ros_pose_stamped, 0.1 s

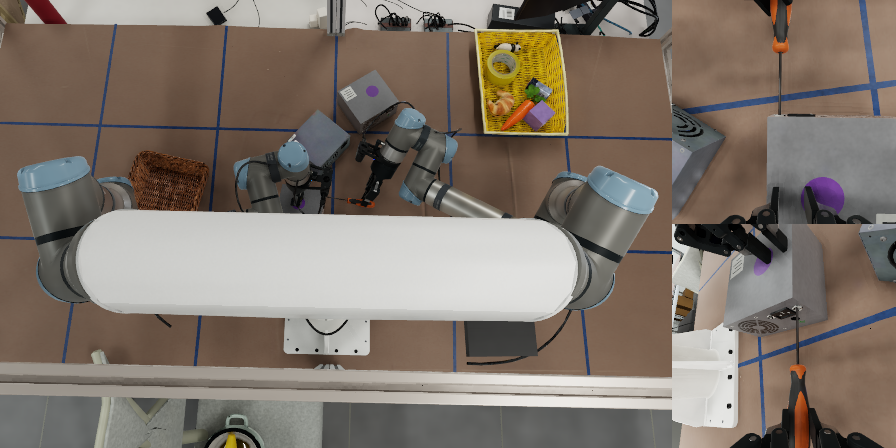R 332 -109 71, -57 38 -73, 75 -11 -65, 23. L 345 93 99, 0 0 -100, -99 16 0, 27. Camera -147 -9 1627, 25 -1 -97, 1 -100 1
right_pose: {position: {x: 0.3319, y: -0.1092, z: 0.0706}, orientation: {x: -0.737, y: -0.567, z: 0.118, w: 0.349}}
right_gripper: {position: 0.0232}
left_pose: {position: {x: 0.3452, y: 0.0930, z: 0.0986}, orientation: {x: -0.648, y: 0.762, z: -0.001, w: 0.001}}
left_gripper: {position: 0.0267}

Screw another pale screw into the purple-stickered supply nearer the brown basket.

right_pose: {position: {x: 0.3298, y: -0.1135, z: 0.0770}, orientation: {x: -0.755, y: -0.614, z: 0.007, w: 0.229}}
right_gripper: {position: 0.0003}
left_pose: {position: {x: 0.3430, y: 0.0945, z: 0.0974}, orientation: {x: -0.648, y: 0.762, z: 0.002, w: 0.002}}
left_gripper: {position: 0.0269}
